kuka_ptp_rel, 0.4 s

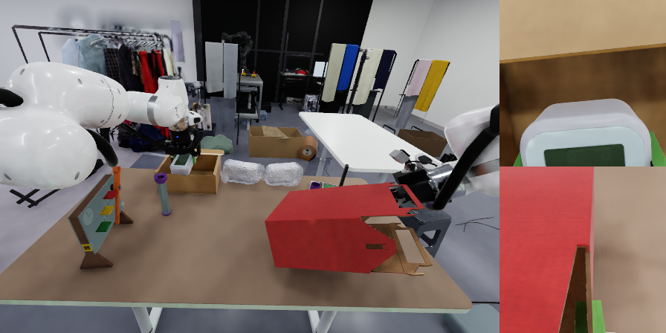R joints -1 -9 -14 -141 60 113 -106, 469 -339 145, 17 80 -58, 88 -39 -26, 4. L joints -12 43 2 -65 1 119 -10, 789 263 88, 18 -1 -98, 0 -100 1, 74. Camera -19 17 532, 87 -3 -49, -1 -100 6

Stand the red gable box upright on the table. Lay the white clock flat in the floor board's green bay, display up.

R: PTP_REL {A1 -0.48, A2 -18.89, A3 15.41, A4 -6.25, A5 -15.66, A6 8.00, A7 45.36}
R: GRIP(0.1)
L: PTP_REL {A1 -1.70, A2 -8.49, A3 1.60, A4 -7.72, A5 0.13, A6 2.90, A7 -0.67}
L: GRIP(33.2)
